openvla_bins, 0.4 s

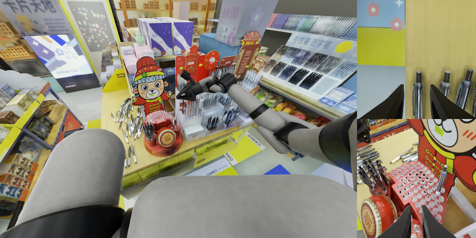R 0 -119 608, -85 29 43, 13 -69 71, 10. L -476 210 672, -17 56 81, 90 -25 36, 25. Base. Camera 676, 2 -71 -71

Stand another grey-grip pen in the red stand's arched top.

128 128 128 128 128 128 31 128 134 134 117 131 123 74 128 128 128
